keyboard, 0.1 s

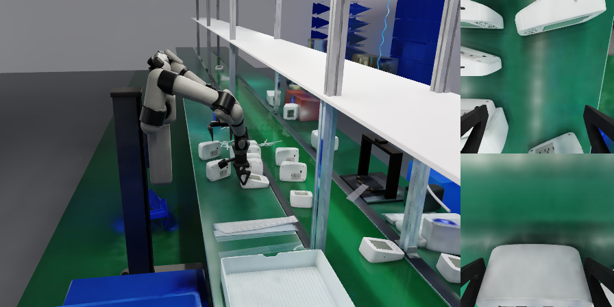R 58 790 1807, 7 100 0, -13 1 99, 90. L -43 648 1997, 4 98 -20, -99 0 -17, 90. Camera 820, 0 34 94, 100 0 0

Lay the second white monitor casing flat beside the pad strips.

R> d1 s1 x1
